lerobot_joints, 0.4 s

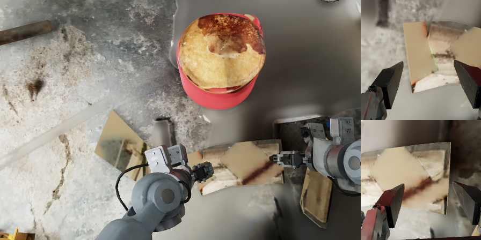R joints -48 40 -28 87 81 -38 9, 341 -185 63, 14 39 -91, 20 -91 -36, 61. L joints 82 -81 -4 -98 -66 29 -43, 288 19 63, 34 -26 -90, 35 -86 38, 60. Camera 111 44 1199, 25 3 -97, 11 -99 0
{"right_j1.pos": -47.8, "right_j2.pos": 39.6, "right_j3.pos": -27.7, "right_j4.pos": 87.3, "right_j5.pos": 81.3, "right_j6.pos": -37.8, "right_j7.pos": 9.2, "right_grip.pos": 60, "left_j1.pos": 82.3, "left_j2.pos": -81.3, "left_j3.pos": -4.1, "left_j4.pos": -98.0, "left_j5.pos": -65.8, "left_j6.pos": 29.3, "left_j7.pos": -43.3, "left_grip.pos": 60}

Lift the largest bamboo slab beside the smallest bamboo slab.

{"right_j1.pos": -45.1, "right_j2.pos": 41.6, "right_j3.pos": -32.5, "right_j4.pos": 82.3, "right_j5.pos": 80.3, "right_j6.pos": -34.6, "right_j7.pos": 6.1, "right_grip.pos": 60, "left_j1.pos": 78.5, "left_j2.pos": -78.9, "left_j3.pos": 0.4, "left_j4.pos": -92.9, "left_j5.pos": -68.7, "left_j6.pos": 23.8, "left_j7.pos": -42.8, "left_grip.pos": 59}
